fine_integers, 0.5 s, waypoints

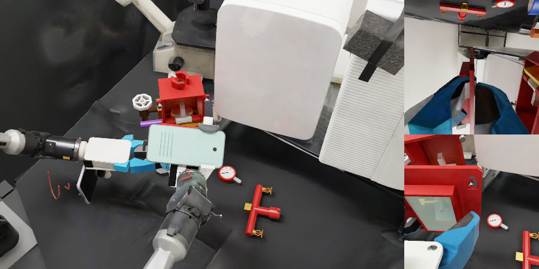R 348 -92 215, 70 45 -56, 49 -87 -7, 93. L 336 -31 178, 49 -87 -8, 87 49 -6, 4. Camera -191 -482 1119, 53 34 -78, 54 -84 0
34803,-9194,21510,-24616,-5994,-12771,9345,33632,-3062,17758,8230,15148,-8431,427

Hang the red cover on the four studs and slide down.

34720,-8994,21464,-24599,-5997,-12723,2777,33648,-3053,17752,8219,15160,-8432,0
